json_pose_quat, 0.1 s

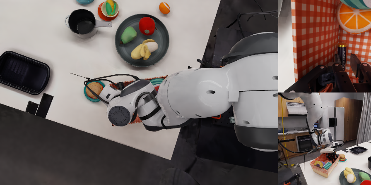R 561 79 25, 7 -26 -96, -36 89 -27, 23. Camera 479 133 1041, 1 -7 -100, -98 -18 0
{"arm": {"position": [0.561, 0.079, 0.025], "rotation": [0.012, -0.187, 0.973, -0.136], "gripper": 0.023}}

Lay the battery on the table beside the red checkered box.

{"arm": {"position": [0.564, 0.081, 0.019], "rotation": [0.022, -0.186, 0.974, -0.127], "gripper": 0.022}}
